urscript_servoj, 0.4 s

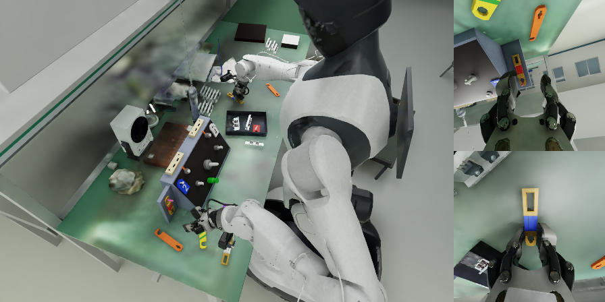R joints -55 -47 68 -67 -42 21 71, 471 -455 21, 22 -7 -97, -34 -94 -1, 24. L joints 136 -46 -97 -135 -114 -26 28, 309 362 149, 79 13 -60, 2 97 24, 45. Camera 48 628 995, 26 -56 -79, -91 -41 0
servoj([-0.9634, -0.8260, 1.1784, -1.1715, -0.7284, 0.3635, 1.2356]) # right
rq_move(205) # right
servoj([2.3653, -0.8075, -1.6874, -2.3511, -1.9814, -0.4573, 0.4827]) # left
rq_move(159) # left

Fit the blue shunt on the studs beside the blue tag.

servoj([-1.0412, -0.7149, 1.2082, -1.3516, -0.6539, 0.2186, 1.2868]) # right
rq_move(255) # right
